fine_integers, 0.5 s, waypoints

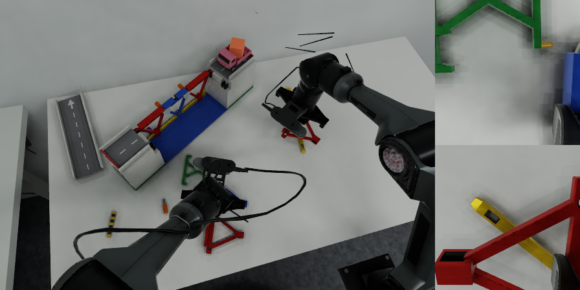R 425 -248 53, -1 0 -100, 84 54 -1, 18. L 284 12 16, 23 -9 -97, -42 -91 -1, 18. Camera 98 54 740, 41 -11 -90, -26 -97 0
42548,-24791,5313,-15119,-27472,40,1754,28407,1165,1607,30042,-6566,3744,1780

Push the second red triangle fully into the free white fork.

42547,-24792,5311,-15210,-27412,189,400,29795,-3238,1692,28101,-11390,3414,380
